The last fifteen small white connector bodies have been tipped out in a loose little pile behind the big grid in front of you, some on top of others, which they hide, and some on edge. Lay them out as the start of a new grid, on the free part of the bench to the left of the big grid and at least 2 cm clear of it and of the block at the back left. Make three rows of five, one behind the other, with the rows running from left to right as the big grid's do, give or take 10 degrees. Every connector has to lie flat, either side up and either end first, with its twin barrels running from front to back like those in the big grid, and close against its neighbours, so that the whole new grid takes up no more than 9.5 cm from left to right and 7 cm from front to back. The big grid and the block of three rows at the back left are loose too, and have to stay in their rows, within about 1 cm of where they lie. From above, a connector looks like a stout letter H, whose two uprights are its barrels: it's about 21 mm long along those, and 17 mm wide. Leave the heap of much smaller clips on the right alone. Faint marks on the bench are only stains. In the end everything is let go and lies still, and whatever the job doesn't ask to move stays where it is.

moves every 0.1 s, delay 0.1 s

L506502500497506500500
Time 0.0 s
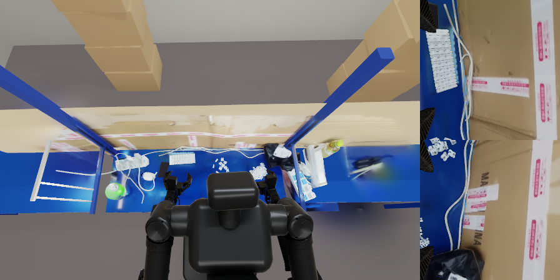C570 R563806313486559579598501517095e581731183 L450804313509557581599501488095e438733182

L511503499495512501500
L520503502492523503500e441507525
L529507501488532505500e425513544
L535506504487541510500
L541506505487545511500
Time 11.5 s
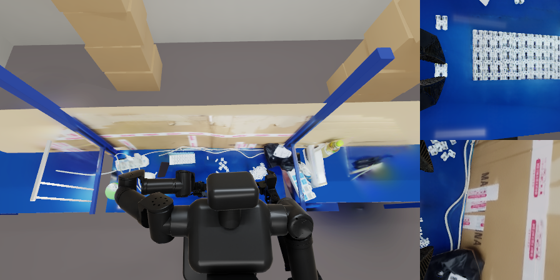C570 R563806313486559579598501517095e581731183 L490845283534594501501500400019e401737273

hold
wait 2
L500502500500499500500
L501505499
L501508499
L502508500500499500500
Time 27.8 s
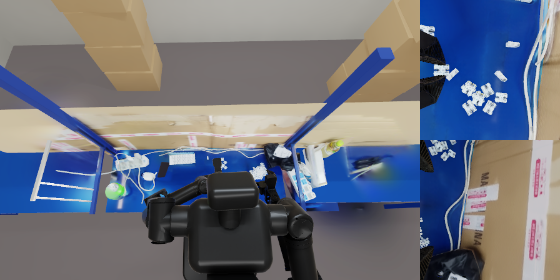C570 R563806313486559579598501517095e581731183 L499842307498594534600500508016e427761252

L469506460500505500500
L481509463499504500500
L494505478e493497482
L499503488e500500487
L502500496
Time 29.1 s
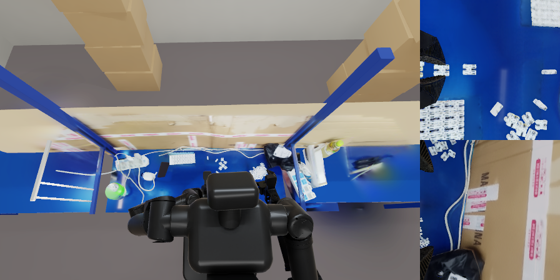C570 R563806313486559579598501517095e581731183 L490845293500594534600500502016e415756241

hold
L500503501
L500506502
L498508502
L498508502
L499505501500501501514
L499502500
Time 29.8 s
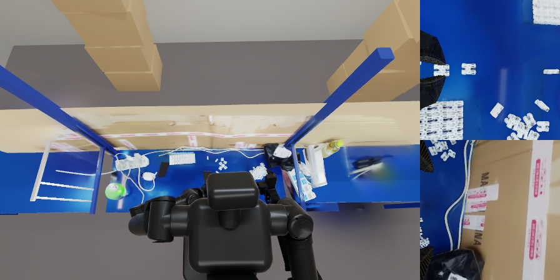C570 R563806313486559579598501517095e581731183 L490847294500594534600499502018e415757242

L499492500
L499483500500500500495
L508478511499510500500
L514478521498521500504
L522484541499533500506e508498552
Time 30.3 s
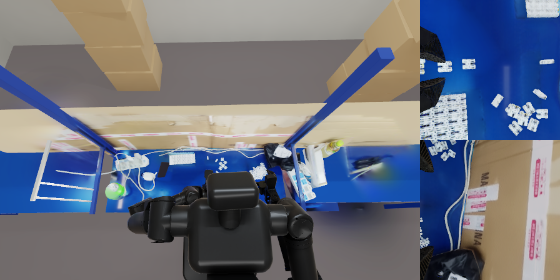C570 R563806313486559579598501517095e581731183 L493840296505595531599499487023e416756249

L528493550498542501505e521497568
L523496549499534502500
L517496542500526503500
L508499520500514502500
L500499511501503501500
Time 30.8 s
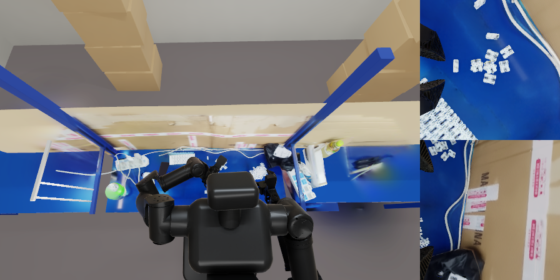C570 R563806313486559579598501517095e581731183 L505838314518596522578499437028e422754272

L498502500
L498502499
L498501500
L498501499
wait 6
L501507502
L502513503501499500500
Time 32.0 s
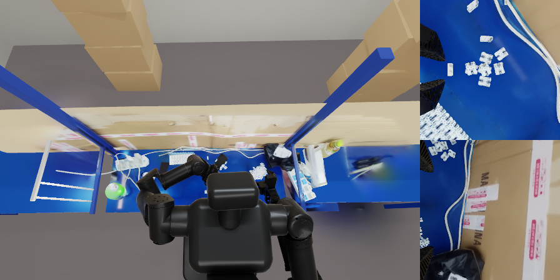C570 R563806313486559579598501517095e581731183 L504839313518596521578499437028e423753274

L504517505
L506520503
L504513502
L502505501
L502500502500500500485
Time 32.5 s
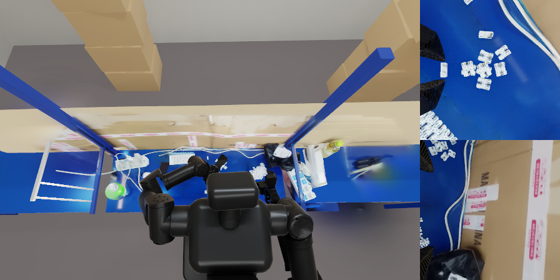C570 R563806313486559579598501517095e581731183 L505846315517596521578500438028e425754275

L502499502500500500485
L502491501500500500488
L500483500500500500494
L499482501501501498494
L496486502502503498494
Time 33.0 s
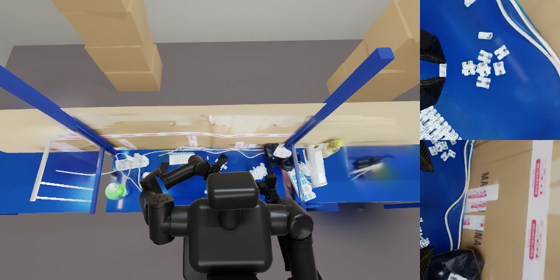C570 R563806313486559579598501517095e581731183 L505842315518596521578500437019e421752273

L484492495507511494504
L473496490511519489500
L459501471512526486500
L474500473507518491500
L468502461506520490500
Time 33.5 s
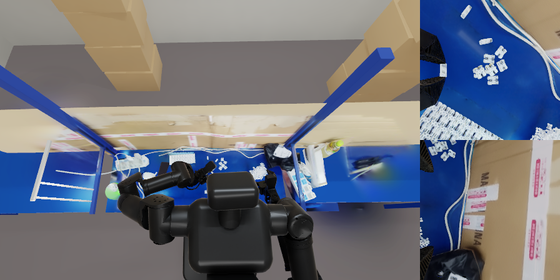C570 R563806313486559579598501517095e581731183 L491841308540588527556500417019e400740266

L474499463509526481500
L464510459503519490500
L470510465502517490500e488488480
L482502475503515489500e494495485
L475513470502515491500
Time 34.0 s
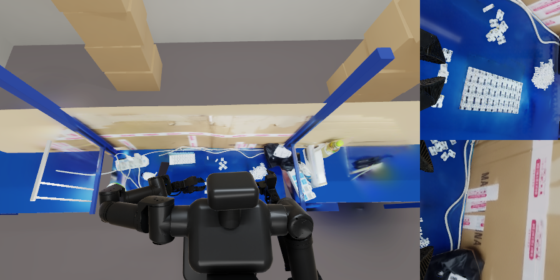C570 R563806313486559579598501517095e581731183 L481840293570570515522500402019e389730256

L487511466502520485500
L488513475500513491500
L493511489500505498500
L501502497
hold
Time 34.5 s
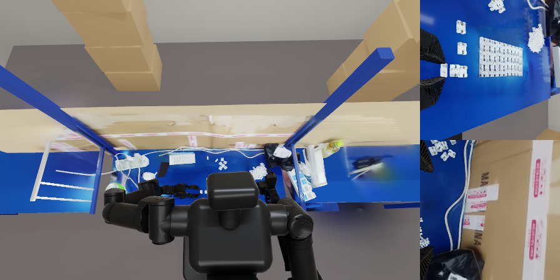C570 R563806313486559579598501517095e581731183 L477843283581559502502500400019e391734254

hold
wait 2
L507502499
L511505499
L511507499
L507508499
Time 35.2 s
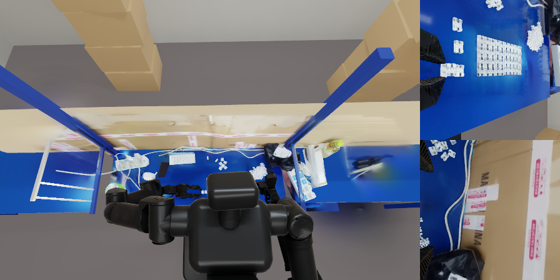C570 R563806313486559579598501517095e581731183 L481845283581559501501500400019e392735255

L502506500499499500514
L500502500499499500506
L500493500
L500484500
L501480510500494503500
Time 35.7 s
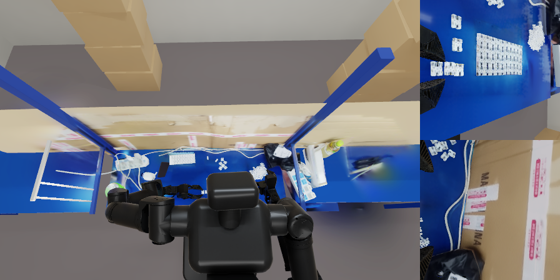C570 R563806313486559579598501517095e581731183 L481843282581559501502499400025e392735255

L502480521500487507500
L516484537498476512500
L526491549496467516500
L541489551494466515500
L535489532495479509500
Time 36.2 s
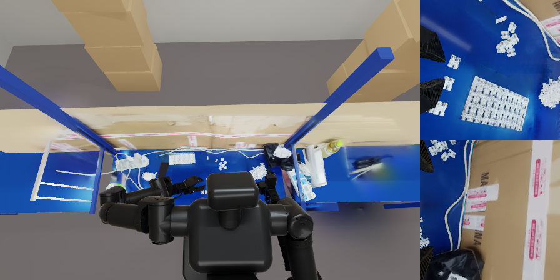C570 R563806313486559579598501517095e581731183 L486841302553579530550499413025e395735256

L540489537494476510500e542544513
L538498543488465515500e571561514
L558489543487463510500
L540494527489472506500
L528498511492481503500
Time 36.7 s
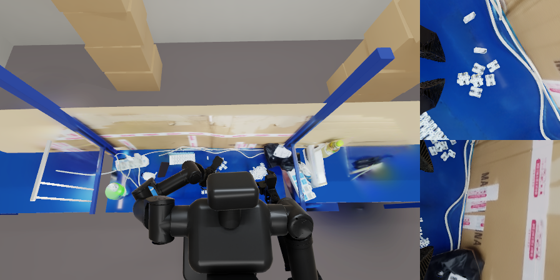C570 R563806313486559579598501517095e581731183 L507838319519592533587500450025e421756263

L510502502495491502500
L505501499
L497501500
hold
hold
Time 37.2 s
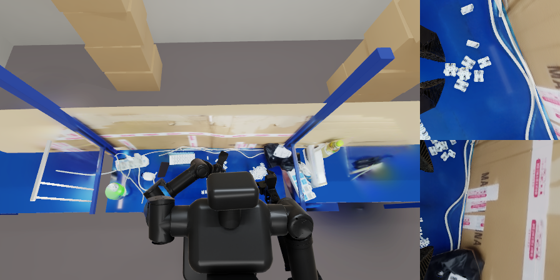C570 R563806313486559579598501517095e581731183 L509838320515594530590499457025e432760264

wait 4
L502506503
L503512506
L503518507
L504520508
L503513505
L501504503
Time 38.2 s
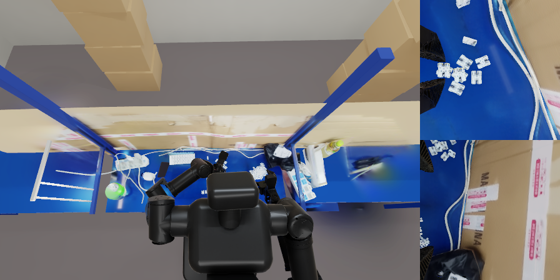C570 R563806313486559579598501517095e581731183 L510846322515594530590499457025e433760266

L501500502501500500488
L501500501501500500488
L501493500500500500491
L501486500500500500494
L494486500501505500494
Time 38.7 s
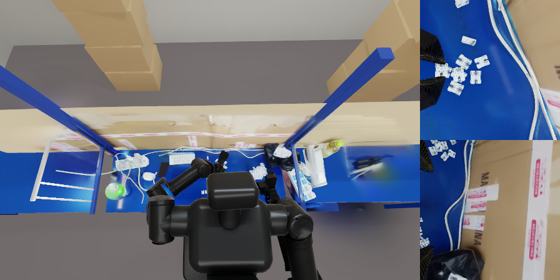C570 R563806313486559579598501517095e581731183 L511843322515594530590500457019e431759266

L486489499500509500494
L471494490500518501504
L463497481501525500500
L452499467502531501500
L450498457501535501500
